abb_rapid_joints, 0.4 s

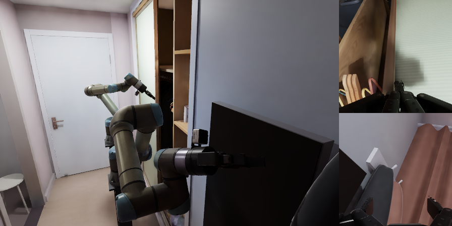R joints 0 -53 74 -227 -67 -195, 232 -1103 1557, 38 -83 40, -89 -21 40, 87. L joints 39 -136 127 -121 -61 -29, 398 228 1413, 73 -13 -67, 17 99 0, 0. Camera -60 -1345 1765, 35 89 -29, 93 -36 0
T_ROB_R: MoveAbsJ [-0.4,-52.5,74.0,-227.4,-67.2,-195.0], vmax, fine, tool0;
T_ROB_R: g_MoveTo 87.2;
T_ROB_L: MoveAbsJ [39.1,-136.1,126.5,-121.3,-61.2,-29.3], vmax, fine, tool0;
T_ROB_L: g_MoveTo 0.0;

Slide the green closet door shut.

T_ROB_R: g_MoveTo 87.1;
T_ROB_L: MoveAbsJ [33.2,-135.1,125.6,-118.7,-57.4,-34.6], vmax, fine, tool0;
T_ROB_L: g_MoveTo 0.3;
